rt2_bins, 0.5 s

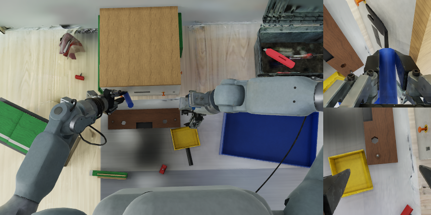R 329 -62 142, 1 38 -92, 100 -4 -1, 91. L 400 158 156, 39 -52 -76, 82 -17 54, 20. Camera 133 31 1330, 18 -1 -98, -3 -100 0

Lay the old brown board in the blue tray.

0 129 173 111 131 127 131 4 126 128 127 129 128 128 255
